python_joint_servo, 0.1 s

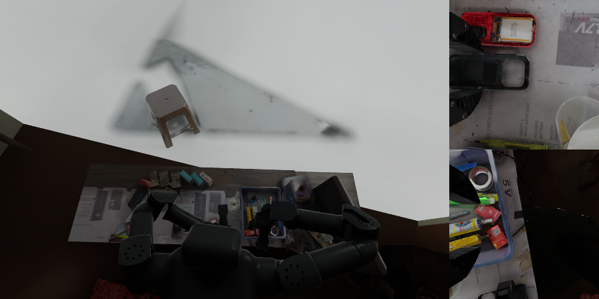R joints -86 -72 125 -141 32 -6 67, 166 -202 161, -14 3 -99, 16 99 1, 57. L joints -55 18 -120 -112 135 -28 72, 145 -27 26, -1 0 -100, 8 -100 0, 50. Camera 72 -33 1373, 40 2 -92, 4 -100 0
right.servo_j([-1.496, -1.257, 2.186, -2.467, 0.555, -0.097, 1.162])
right.gripper.move(0.057)
left.servo_j([-0.959, 0.306, -2.098, -1.963, 2.356, -0.486, 1.257])
left.gripper.move(0.050)

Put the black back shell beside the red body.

right.gripper.move(0.058)
left.servo_j([-0.964, 0.287, -2.109, -1.928, 2.363, -0.439, 1.236])
left.gripper.move(0.043)
